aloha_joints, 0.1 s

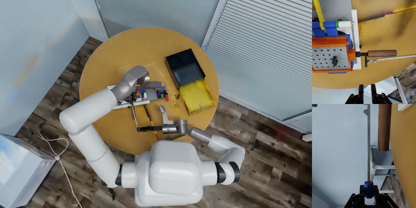R joints 20 35 -64 -106 117 29 6, 235 147 139, -4 100 -1, 0 -1 -100, 18. L joints -140 17 140 -95 -58 53 -69, 403 185 238, -4 25 -97, -99 -16 0, 14. Camera 38 52 1227, 31 -1 -95, -2 -100 0
[-2.439, 0.303, 2.441, -1.665, -1.008, 0.934, -1.196, 0.20, 0.347, 0.612, -1.110, -1.857, 2.040, 0.512, 0.103, 0.25]

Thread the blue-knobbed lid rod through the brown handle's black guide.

[-2.439, 0.303, 2.441, -1.665, -1.008, 0.934, -1.196, 0.20, 0.325, 0.599, -1.109, -1.865, 2.026, 0.467, 0.099, 0.00]
